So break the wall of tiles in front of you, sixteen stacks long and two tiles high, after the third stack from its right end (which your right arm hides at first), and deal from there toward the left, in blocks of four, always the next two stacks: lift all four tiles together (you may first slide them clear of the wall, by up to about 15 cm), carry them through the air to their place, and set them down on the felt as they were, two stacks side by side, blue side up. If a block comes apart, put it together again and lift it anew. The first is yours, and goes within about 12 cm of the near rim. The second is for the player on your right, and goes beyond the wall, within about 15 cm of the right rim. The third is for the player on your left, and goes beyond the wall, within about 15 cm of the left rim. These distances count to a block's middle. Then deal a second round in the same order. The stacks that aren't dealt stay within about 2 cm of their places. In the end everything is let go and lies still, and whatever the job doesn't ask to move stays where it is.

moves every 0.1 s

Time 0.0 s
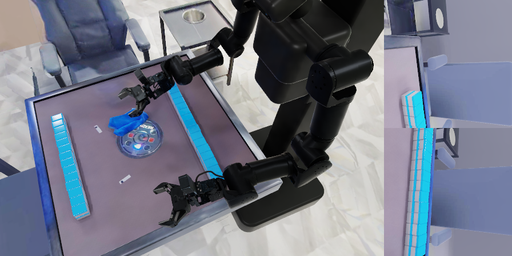C556 R422741438416526453451497587107e544706501 L464736327405523478478503597107e596707367

R507501503497505495500
R514502507493509491500
R527502511490513487500e525502507
R535505517489516484500e531500510
R544505519488517482500
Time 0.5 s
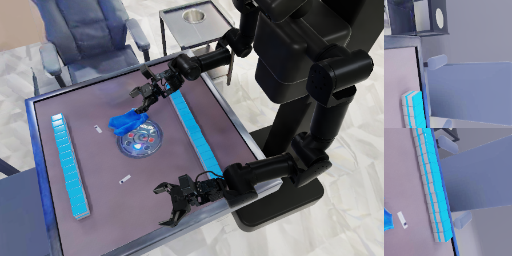C556 R433742444414539467473520594107e554707502 L464736327405523478478503597107e596707367

R548506522486520480500
R549505522484522478500e545497492
R549506523483523477500e539495495
R548506524484523477488
R549507523484523477488
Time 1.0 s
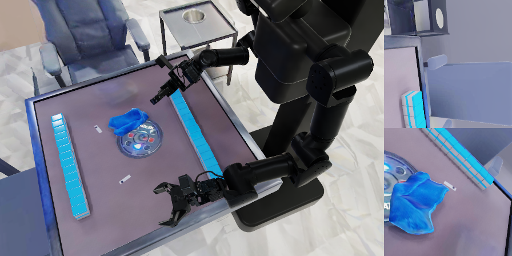C556 R456745453425564483521547586104e573706497 L464736327405523478478503597107e596707367

R547509524485523478480e526490514
R547513524485522478486e524489516
R546517522486519479484
R544519523487519480490
R536518521489518482494e517490511
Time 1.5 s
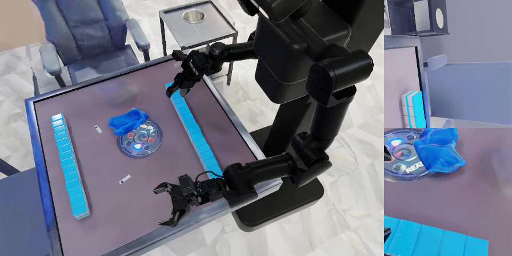C556 R479751464449585487569549553077e586700502 L464736327405523478478503597107e596707367

R530517517491515485500e512492512
R521513511494509490500
R516510508496506493500
R507505506498504497500e501497510
R503502503e498498511
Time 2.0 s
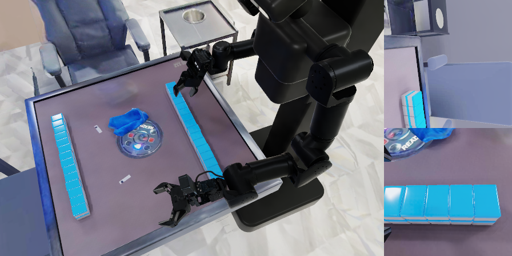C556 R488756470462591485585541534076e590697506 L464736327405523478478503597107e596707367

hold
hold
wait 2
R498506500502500496500
R495512499503500492500
R489520497504500489500e462514508
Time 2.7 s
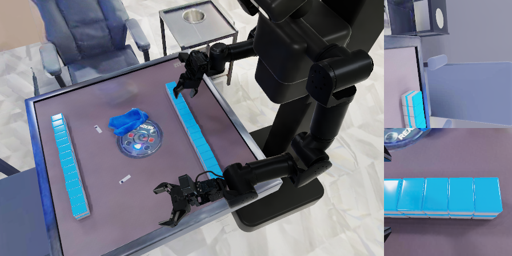C556 R489761470471595488588532535076e585700507 L464736327405523478478503597107e596707367

R488525497506500487500e454514510
R490525498507499486500
R493523497506500486500
R494519498505500488500e463506502
R495516498504500489500e464503507
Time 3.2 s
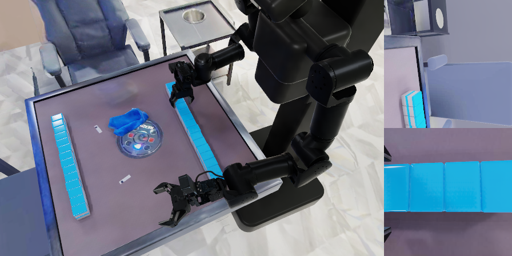C556 R487772469494600497593507537076e567705508 L464736327405523478478503597107e596707367

R495512501504499494489
R496508500502500498489
R499505500501500499478e488497511
R499502500500500500484e487496516
R498500502501499501485
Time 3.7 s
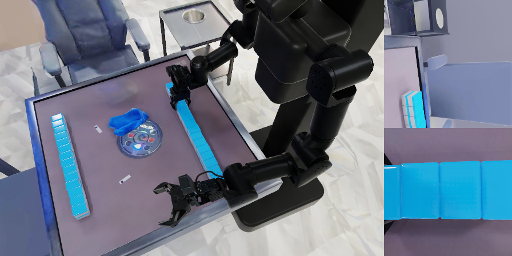C556 R486776469500600500593500537052e558704512 L464736327405523478478503597107e596707367

R499499501501499500492
R500499499500500500495
R499499499500500500495e490496511
R501498500500500500495e490495515
R502498502501499500505
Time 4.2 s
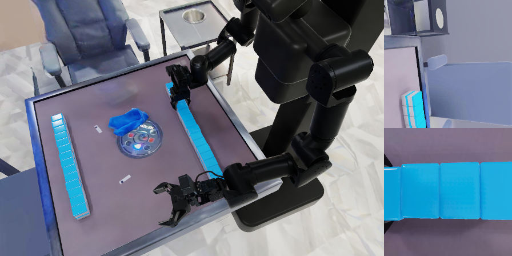C556 R486776470500600501593500537051e556703516 L464736327405523478478503597107e596707367

R508499503
R514499505
R518500508e508492518
R519501509e508490520
R521501509
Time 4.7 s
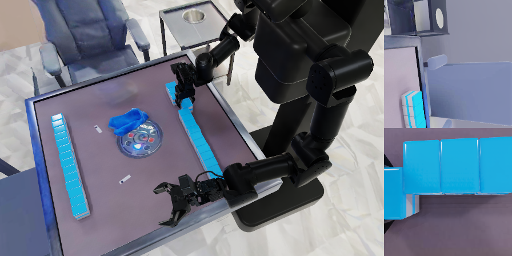C556 R492775472499600500593500537051e559701521 L464736327405523478478503597107e596707367

R522501509
R520501508
R516501507
R510501505500500500522e498493513
R506502504500500500522e493493513
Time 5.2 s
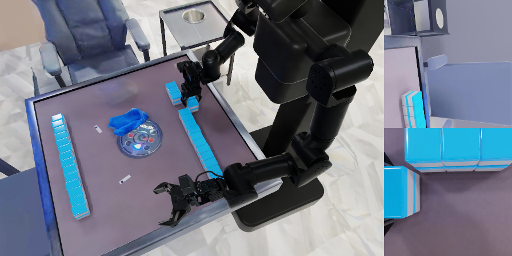C556 R499775475499600500593501537063e564698526 L464736327405523478478503597107e596707367

R503497502499500503525
R502493500497501507513
R503482501495501511513
R503473502494500513508
R504477503497494511515
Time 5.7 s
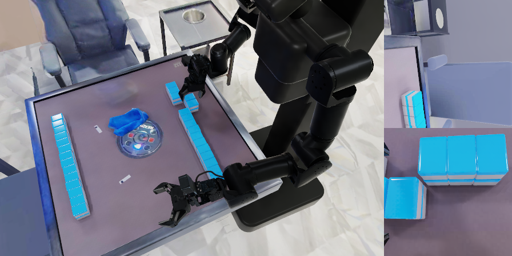C556 R498766474480598492590521539088e568692533 L464736327405523478478503597107e596707367

R503486503500489508512
R502494502505471506508
R502499502510456505500
R501501505514451505500
R500501505514450505500
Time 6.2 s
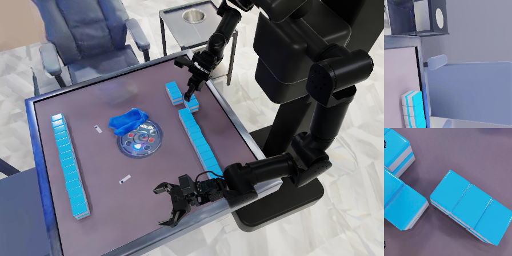C556 R499764473476596489542520588099e555680547 L464736327405523478478503597107e596707367

R498500504514449505500
R496499504514449506500
R494499503511456505500
R493498502510463504500
R494498501505481503500
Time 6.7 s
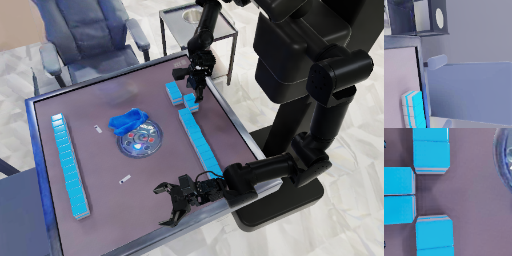C556 R499764474476597490464500593099e535671550 L464736327405523478478503597107e596707367

R495498499500497502500
hold
R502501501
R502500501
R502500501
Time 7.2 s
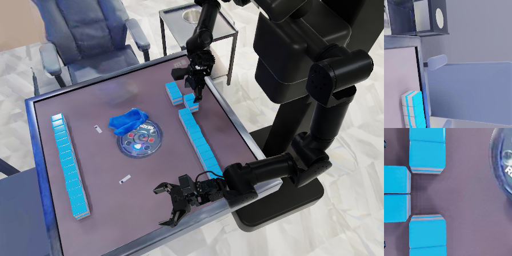C556 R498764475475596490463500593099e534671550 L464736327405523478478503597107e596707367

hold
hold
hold
hold
R500512500
R499523500
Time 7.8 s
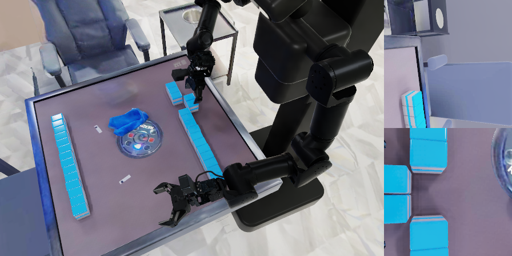C556 R498767475475596490463500593099e534672549 L464736327405523478478503597107e596707367

R500529500
R499530499
R500523499
R500516499
R499508499500500500487
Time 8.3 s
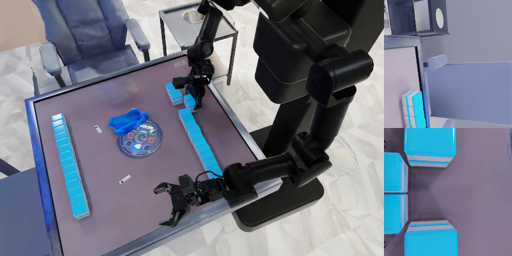C556 R498778475476596490463500593097e536678545 L464736327405523478478503597107e596707367

R499503499501500500487
R499499499500500500486
R499498499500500500493
R499496500500500500493
R498495500500500500495
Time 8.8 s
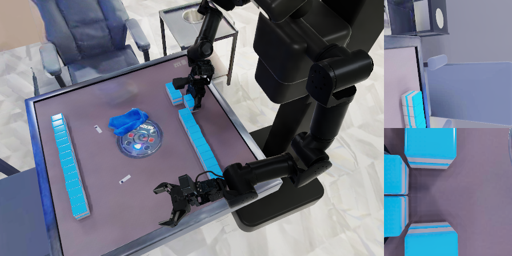C556 R499778474476597490463501593080e536679545 L464736327405523478478503597107e596707367

R498495501500500500492
R498496501500500501495
R498497501501500501492
R499497501501500500495
R499498500500500500484
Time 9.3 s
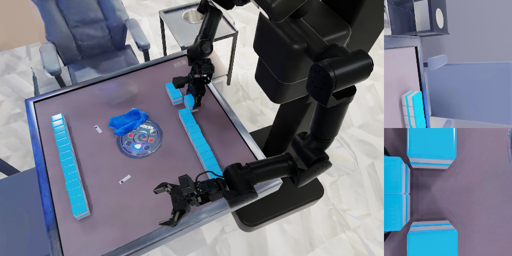C556 R499776475476597490463500593073e536678546 L464736327405523478478503597107e596707367

R497498500500500501484
R497498500500500501485
R497496500
R497490499
R497485499
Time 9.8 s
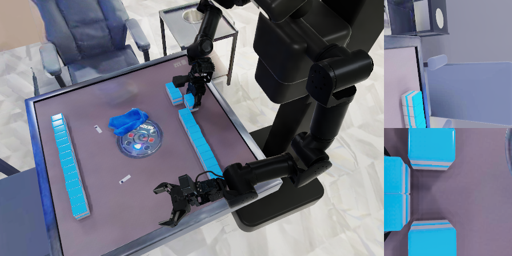C556 R499774474476597490463500593073e535676546 L464736327405523478478503597107e596707367

R497479500
R497475501
R496479500
R496485500
R498492500
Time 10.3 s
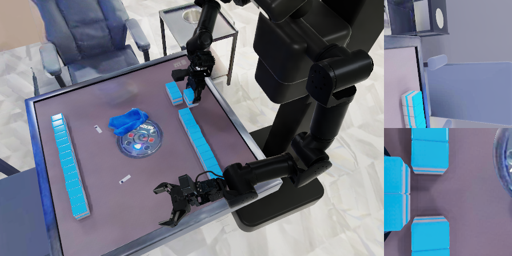C556 R499765474476597490463500593073e533672549 L464736327405523478478503597107e596707367

R498496500
R498499500
R497499500
R497499500
R497499500
R498499500
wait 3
R509500504
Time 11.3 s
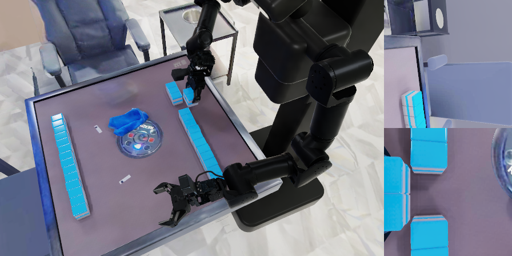C556 R498764475476597490463500593073e533671549 L464736327405523478478503597107e596707367

R519501508500498500490
R534508514500496499490
R541513518500497499490
R538522516501497497490
R528527511501497497490
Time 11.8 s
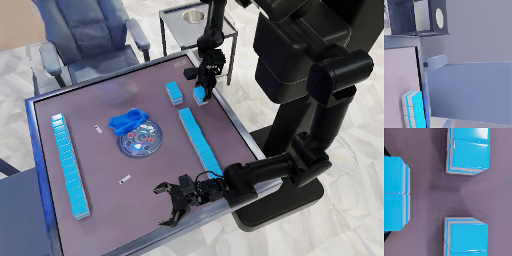C556 R511769480475596489459500591073e537666554 L464736327405523478478503597107e596707367

R513523505
R508518501
R503510499
R502505499
R502502499
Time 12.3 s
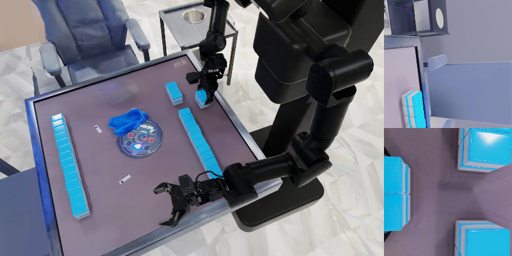C556 R514776482476597489458500591073e540670552 L464736327405523478478503597107e596707367

R502502499
R502501499
R502501499
R502501500
R502501500
R502501500
R502501500
R502500500
hold
R501500500500500500520
R501499500500500500520
R501497500500500500516
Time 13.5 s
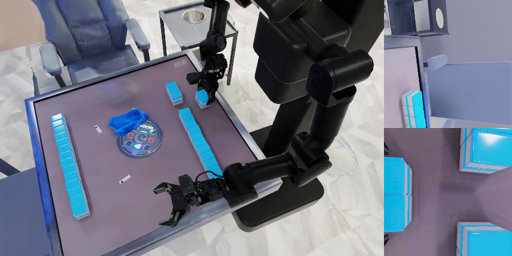C556 R514776481476597489458500591088e540670552 L464736327405523478478503597107e596707367

R499495500500500500505
R498490501
R497485501
R497476501
R497469501
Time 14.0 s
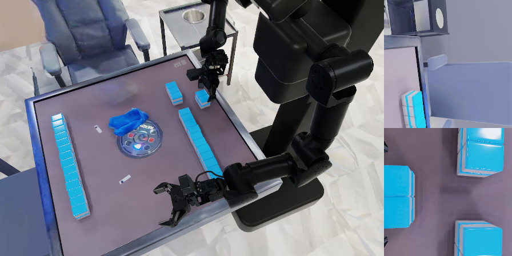C556 R515770481477597489458501591092e538666554 L464736327405523478478503597107e596707367

R494469497
R492473493500501501500
R484481483497515500500
R478488475494527498500
R474497466490538497490
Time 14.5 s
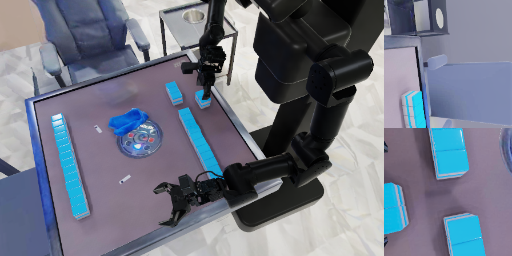C556 R509759474477597490486506599091e539668552 L464736327405523478478503597107e596707367

R470503463488546497490
R473505462487550496487
R475506463486552495492
R480505467486550495494
R483504473487547495500
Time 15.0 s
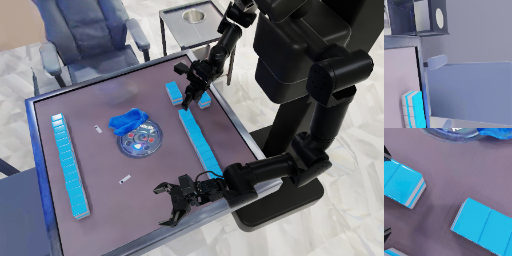C556 R496762457475596491569524568076e558694532 L464736327405523478478503597107e596707367

R488502480489539495500
R491502485492532496500
R494501493496517498500
R498500496498504499500
R498499502
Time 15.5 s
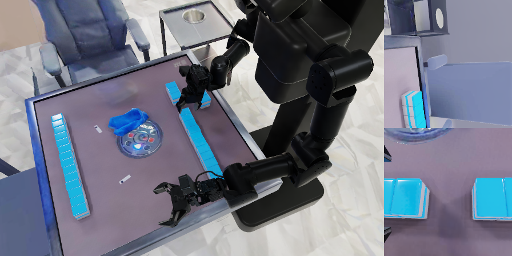C556 R493763452476597490589526537076e567702516 L464736327405523478478503597107e596707367

R499499502
R499500501
hold
R498510500502501496500
R497520499504502491500
R496524498505502487500
R496525497506501486500e467507485
